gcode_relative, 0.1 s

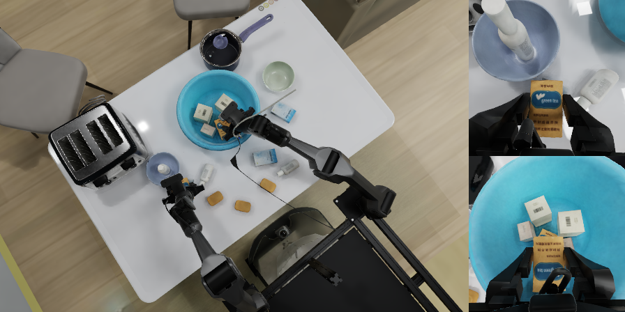R 565 -41 107, 49 18 -85, 21 -97 -8, 49. L 481 250 42, 38 -12 -92, -30 -96 0, 50. Camera 299 137 1258, 13 -10 -99, -61 -80 0

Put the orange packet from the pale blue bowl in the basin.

T1 G91 G1 X0.1 Y2.7 Z-10.3 A-0.1 B0.3 C-0.7 S43.5
T2 G91 G1 X1.0 Y-0.9 Z0.4 A-0.1 B-0.3 C-0.1 S45.9
